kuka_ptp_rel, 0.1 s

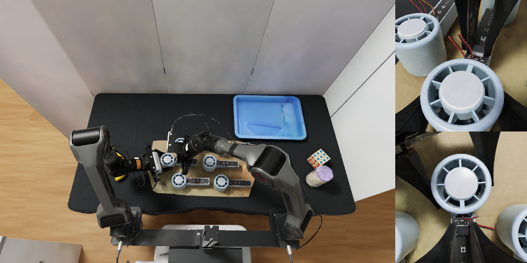R joints 53 123 -83 21 35 -50, 248 115 63, 2 43 -90, 100 -3 1, 10. L joints 11 122 -23 79 -60 8, 250 165 30, 30 -80 -52, -95 -32 -4, 59. Camera -110 30 1013, 46 1 -89, 2 -100 0

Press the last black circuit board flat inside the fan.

R: PTP_REL {A1 0.06, A2 -0.01, A3 0.08, A4 0.49, A5 -0.50, A6 -0.22}
R: GRIP(0.3)
L: GRIP(17.7)
